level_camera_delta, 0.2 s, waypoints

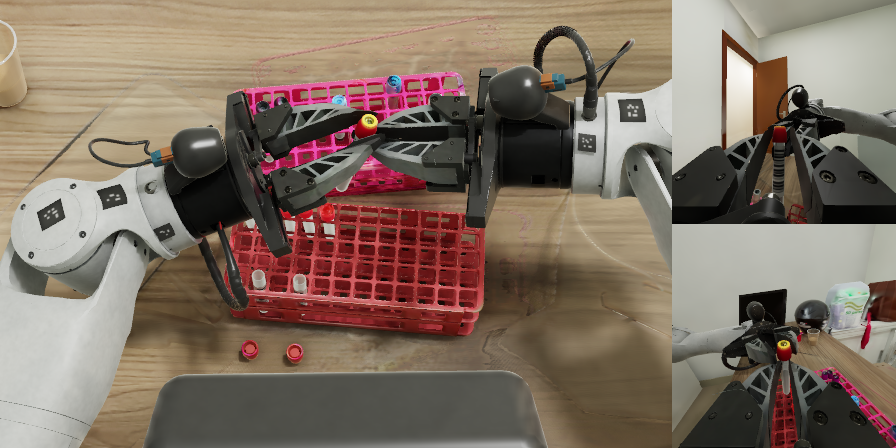R 17 629 394, -97 18 14, 16 11 98, 11. L 16 611 396, 93 -25 28, 29 1 -96, 27. Camera 859, -1 89 45, 100 1 0

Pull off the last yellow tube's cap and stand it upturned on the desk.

R504496502494500505489 L505500503504498482501
